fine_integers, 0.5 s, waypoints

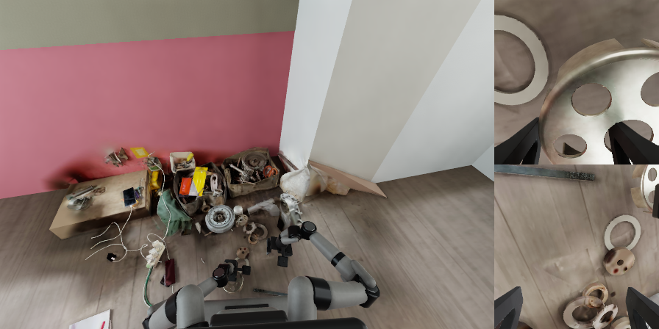R 349 -159 267, -10 24 -96, 15 96 23, 76. L 328 59 83, 6 -17 -98, -99 14 -8, 47. Camera -98 11 1354, 71 -5 -71, -7 -100 0
34894,-15922,26750,-2009,-29966,-3626,7561,32760,5872,8295,19981,-23226,2576,4687

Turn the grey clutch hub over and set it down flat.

34228,-13590,24933,-4274,-26870,-8737,6177,34295,4003,13587,16677,-22238,7818,2974
